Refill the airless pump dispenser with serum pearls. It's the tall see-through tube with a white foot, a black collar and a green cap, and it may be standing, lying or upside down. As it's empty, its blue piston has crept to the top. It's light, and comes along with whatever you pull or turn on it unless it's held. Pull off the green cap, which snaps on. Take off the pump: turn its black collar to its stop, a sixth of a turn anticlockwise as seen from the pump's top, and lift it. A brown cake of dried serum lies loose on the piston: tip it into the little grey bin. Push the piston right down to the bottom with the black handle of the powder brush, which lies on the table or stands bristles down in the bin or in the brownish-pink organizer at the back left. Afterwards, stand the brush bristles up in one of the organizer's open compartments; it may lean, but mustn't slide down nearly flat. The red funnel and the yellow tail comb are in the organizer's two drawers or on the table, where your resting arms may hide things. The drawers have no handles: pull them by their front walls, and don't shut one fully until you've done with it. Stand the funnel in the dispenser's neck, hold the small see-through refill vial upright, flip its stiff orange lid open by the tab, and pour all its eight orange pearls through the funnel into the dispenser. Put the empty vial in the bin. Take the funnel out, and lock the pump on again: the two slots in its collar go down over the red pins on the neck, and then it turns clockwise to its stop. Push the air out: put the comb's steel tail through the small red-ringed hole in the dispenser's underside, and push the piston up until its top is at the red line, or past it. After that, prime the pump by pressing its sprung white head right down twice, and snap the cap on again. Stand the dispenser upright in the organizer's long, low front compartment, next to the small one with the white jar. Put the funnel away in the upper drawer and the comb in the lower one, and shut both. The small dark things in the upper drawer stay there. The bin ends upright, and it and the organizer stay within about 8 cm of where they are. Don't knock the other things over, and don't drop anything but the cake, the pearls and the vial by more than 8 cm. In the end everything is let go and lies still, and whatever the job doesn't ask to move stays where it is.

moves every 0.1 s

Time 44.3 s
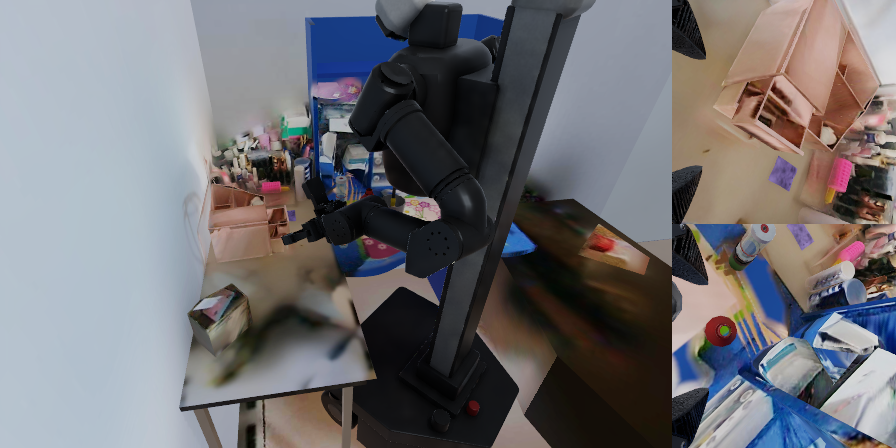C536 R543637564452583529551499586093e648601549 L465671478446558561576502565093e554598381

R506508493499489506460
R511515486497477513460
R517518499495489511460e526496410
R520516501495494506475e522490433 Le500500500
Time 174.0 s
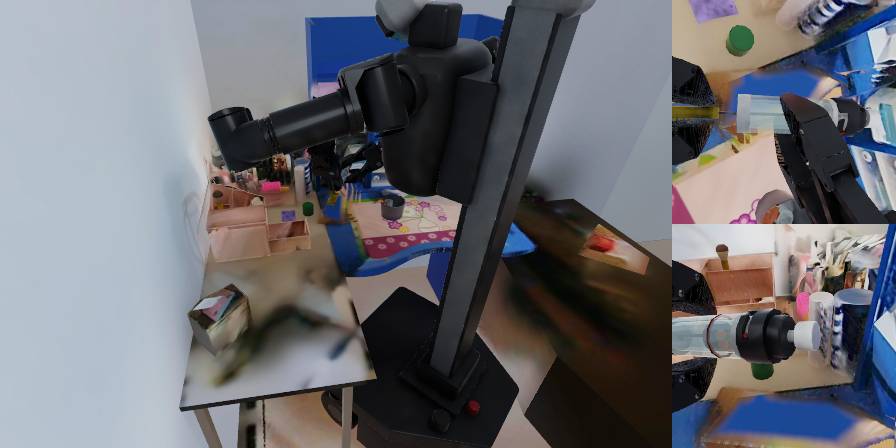C536 R499657541418557503557582502038e639615536 L496659525515586549596500471011e448577428

R500500498 L502496507e501504501
L501498503e501504498
L501498503
L501498503
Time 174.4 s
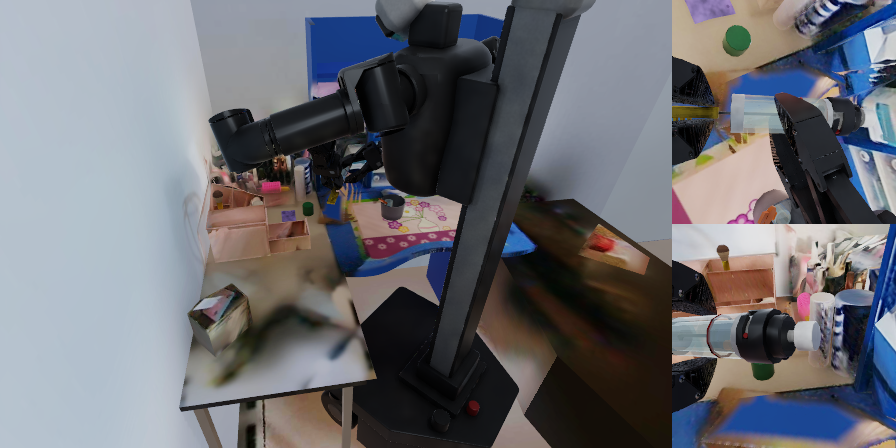C536 R498657541418557502557582502038e639615536 L496659526516586549596500471011e448578429

L501498502
L501498502
L500498502
L500498503
L500498503
L500498503
L496501490
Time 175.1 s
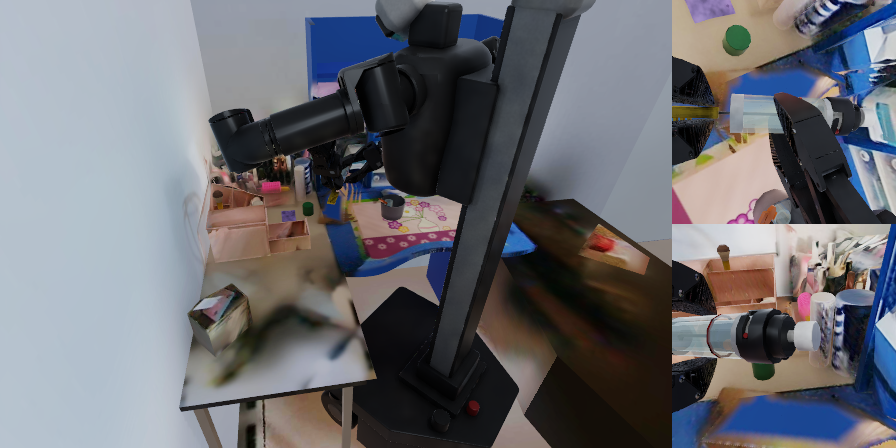C536 R498656541418557502557582502038e639615536 L496659525516585550596500470011e448578427

L493504477
R500501502 L490507468
R501501505 L488509467
R501501506 L488509464
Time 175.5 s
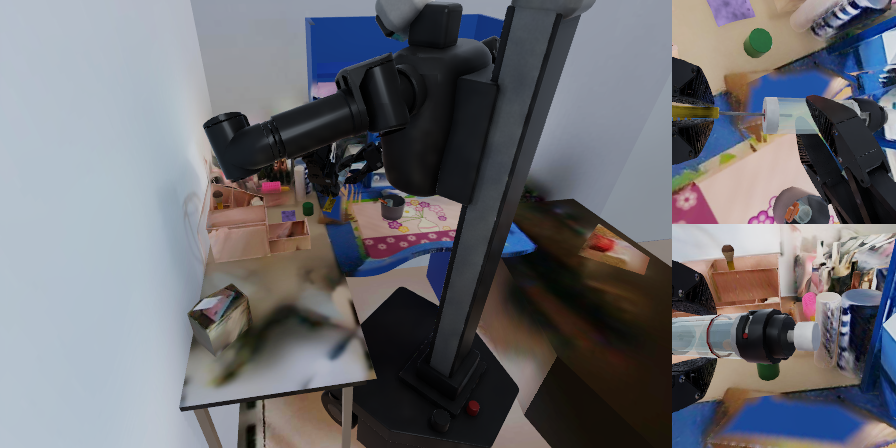C536 R498657539418557501557582502038e639615536 L493660515516585551595500470010e450575415

R500500506 L488510461
R500500505 L486510468494489495491
R500499505 L485509476489479490491
R500500508515491501490 L484506490488473489491
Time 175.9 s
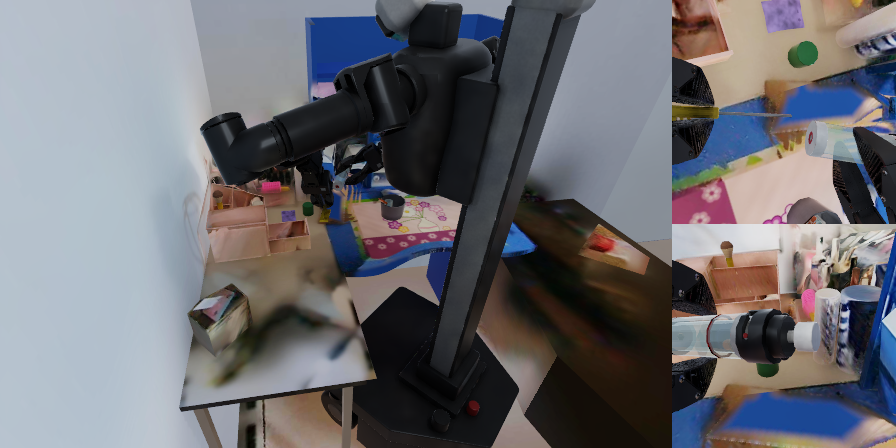C536 R499658539419558501558581507038e639614538 L488663504514588546599489491010e452573406

R501504510529481500490 L483505496487470489491e500510506
R501505513535478500490 L485505499487469489491e500513508
R500503512535477500490 L486505500487468489491
R500504511534477500490 L487506499487468491491
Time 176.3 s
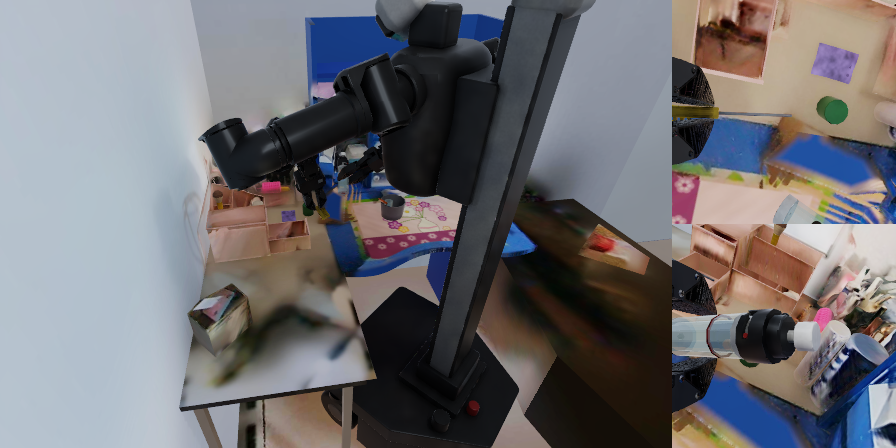C536 R501662542419559502548564561038e639608552 L481664503510594534589476540010e452576408

R499502512534477500490 L487506498487468492491
R500503511534477500490 L489506497488467493491
R498502511534477500490 L489506497488467494491
R499503510534477500490 L491506497489467494491
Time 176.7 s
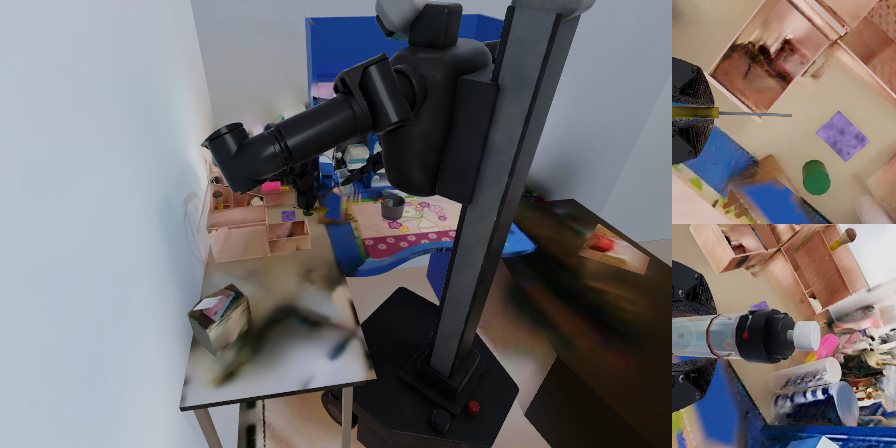C536 R503666546420559503520522595038e636603562 L475666503505598521555480581010e452580410

R498501508533476500490 L491505498490467495491e505516505
R498501507532476500490 L492505497490468497491e505518507
R497500507532477500490 L493504498490468497491
R498500505528480500490 L495504499491470498491
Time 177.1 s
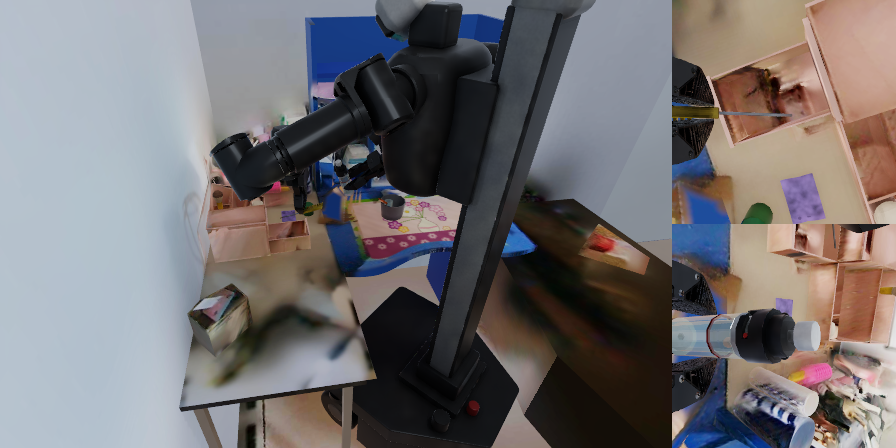C536 R504670550420560504487476596038e633599569 L469667502501600508509492599010e454586414

R498499503524482500490 L494504500492472500491
R497498503519486501490 L498503500494479500491
R497497501514489501490 L499503500496485500491
R497497500506494501490 L500503499498493500491e497498508
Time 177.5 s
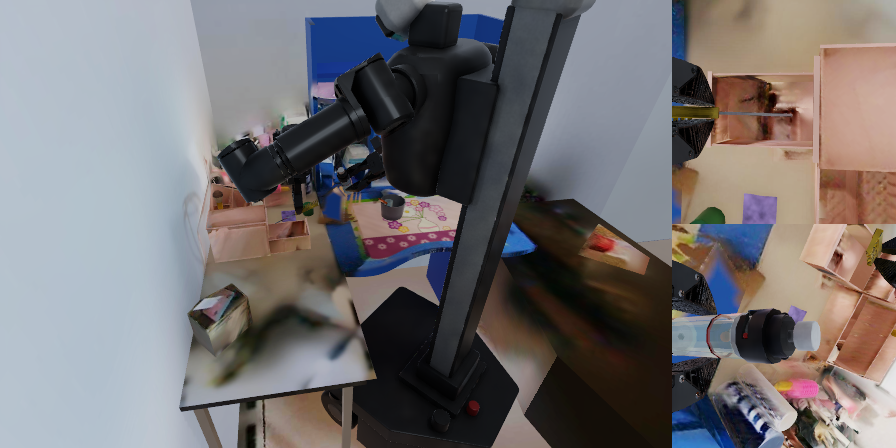C536 R504671551420559504470454583038e631597572 L467668502500600501480499598010e454590420

R496496500 L502502499e497494503
R495494500 L501501498
R495494500 L501502498
R496494499 L501502498
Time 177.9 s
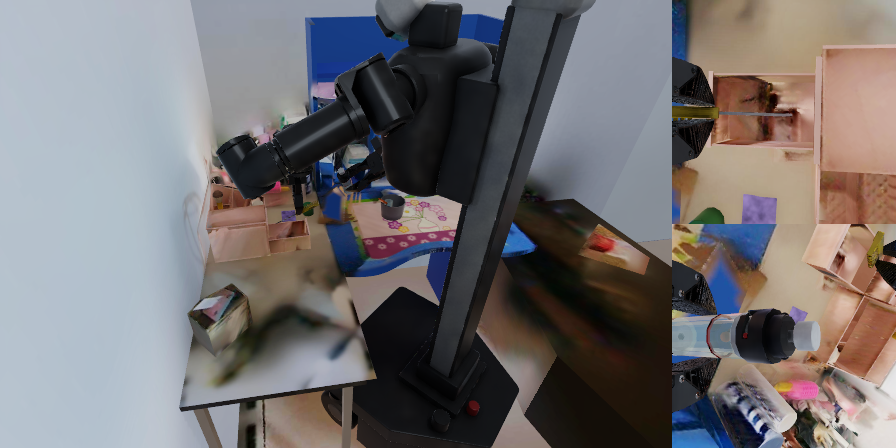C536 R505671551420559504469453583038e631596572 L467668502500600500480500598010e453589421

R496494499
R496494499
R495494499
R495494499
R496495500
R496495500
R496496500
R496496500
R497496500
R497496500
R497496500
R497496500
R497496500
R497497500
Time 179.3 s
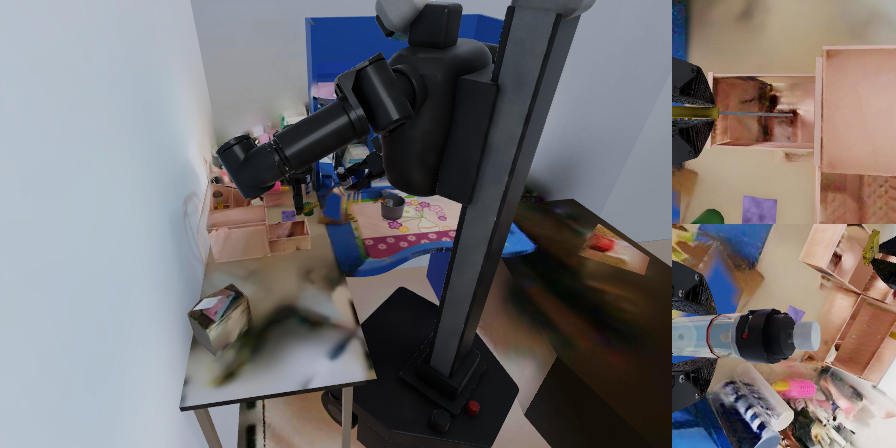C536 R504670551419559504470453583038e631596572 L467669502500600500480500598010e453589421

R498498500
R498498500
R499498500
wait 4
L495520498
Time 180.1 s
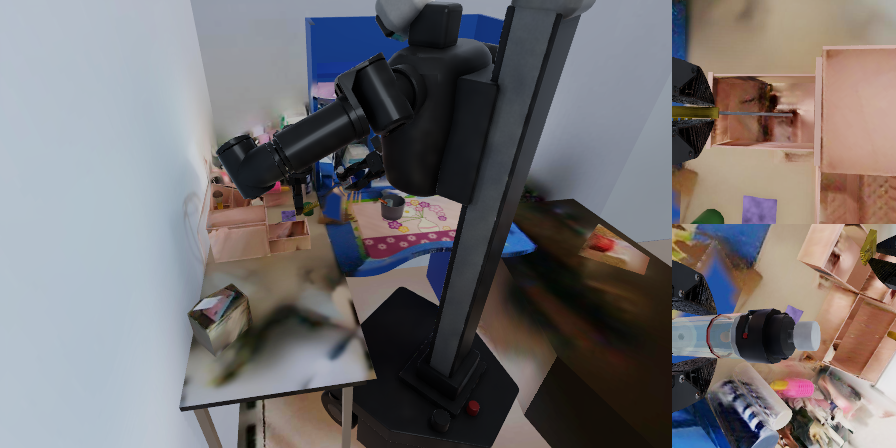C536 R504670551419558503470453583038e631596572 L467670502499600501480499598011e454589420

L490540496500499501490
L482536490
L475521491
L471514494499499503490
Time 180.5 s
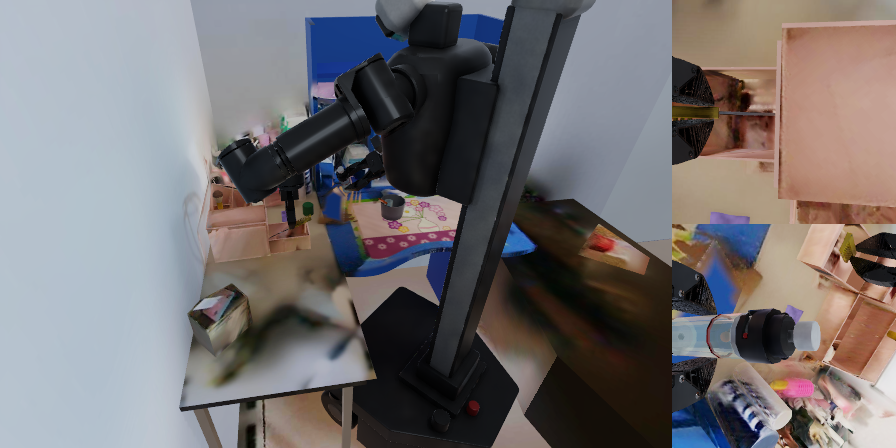C536 R504670551419558503470453583038e631596572 L459682499498600500480500598011e455591419

L475515496499499506490
L490520498498500510490
L500524499497500514490
L509526499496501513490e506516523
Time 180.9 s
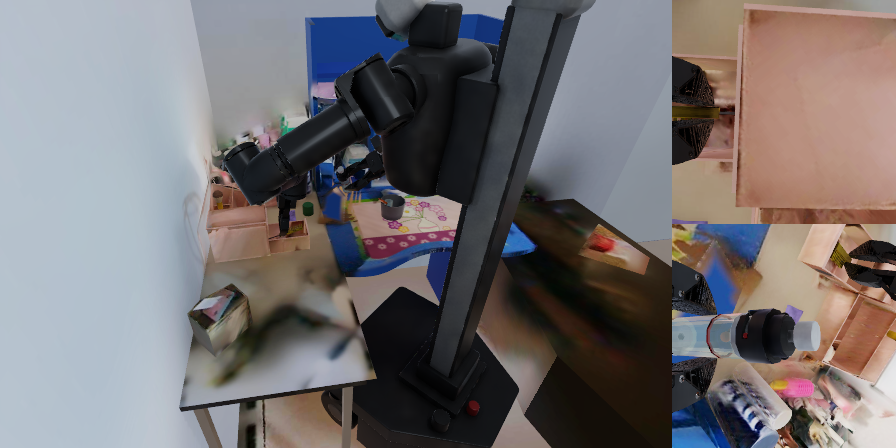C536 R504670551419558503470453583038e631596572 L453689499481598497478499598011e456594423

L509524498496501511490e506514524
L505513499498501506490
L504505500
hold
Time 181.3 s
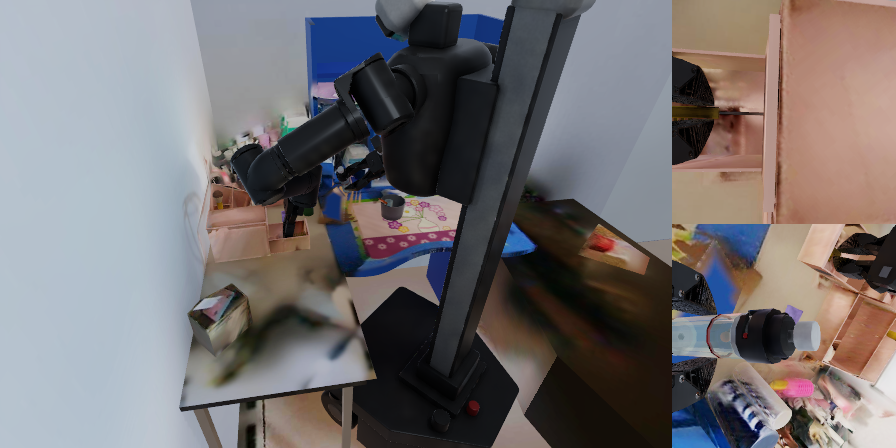C536 R504670551419558503470453583038e631596572 L454694499474596495479499598011e457597428

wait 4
L501500500499500500514
L501500500499500500508
L500500500500500500506
hold
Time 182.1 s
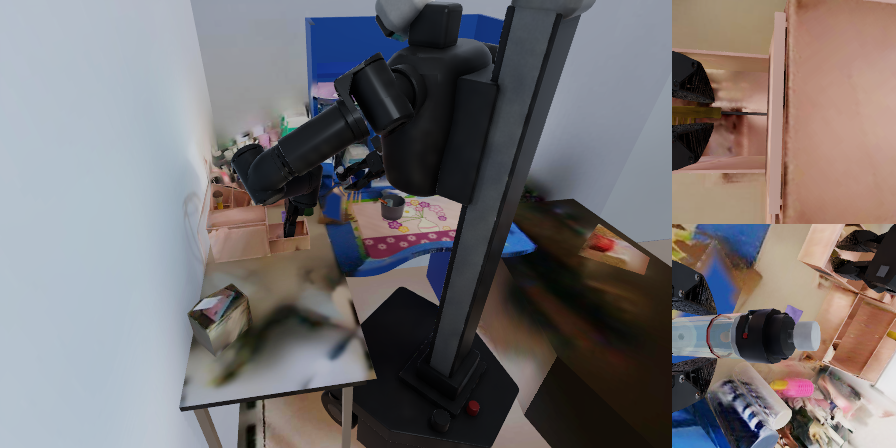C536 R504670551419558503470453583038e631596572 L455694499474596494479500598018e457597428

hold
hold
hold
L504480501
L510461503
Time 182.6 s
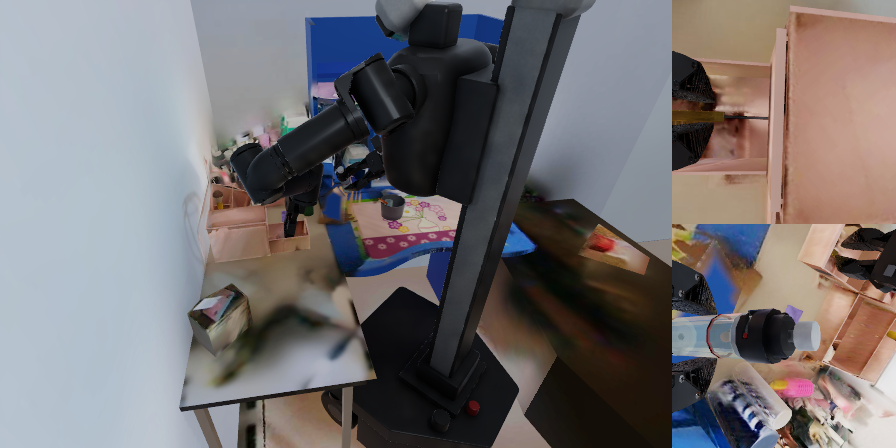C536 R504670551419558503470453583038e631596572 L456689498474596494479501598018e456596428

L513454506501503502482
L514456506500506502482
L516475504498519505489
L514491505497530508500e490482506
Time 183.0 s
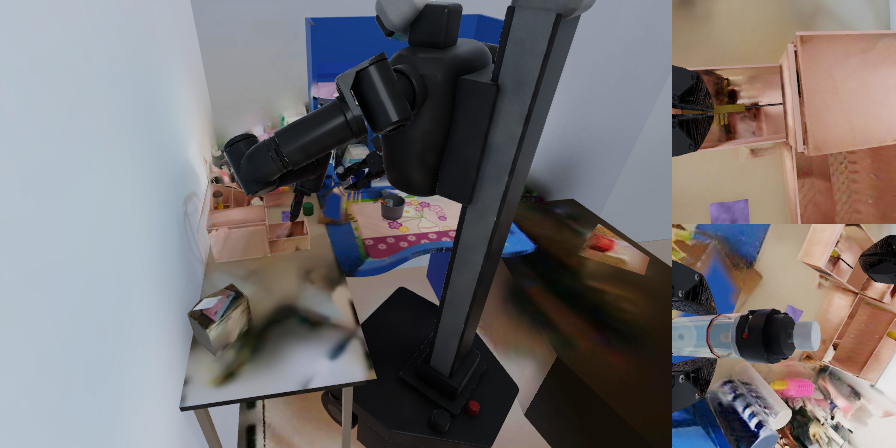C536 R504670551419558503470453583038e631596572 L462676501468595499498501600000e453591429

L517500500494533509500e491484510
L514499502494533511500
L516500502492532511500
L516500501491531512500
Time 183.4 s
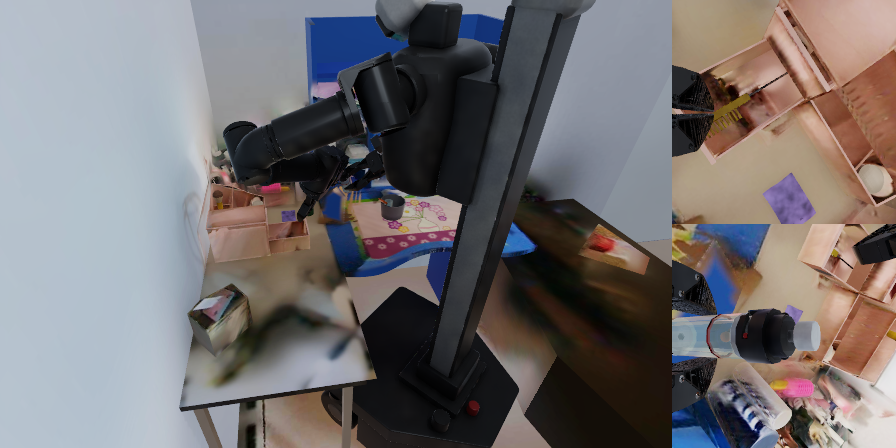C536 R504670551419558503470453583038e631596572 L468675502455589508543514589000e451586435

L516499503490531513500
L516499502489530514500
L514498504489530515500
L513498502487530517500
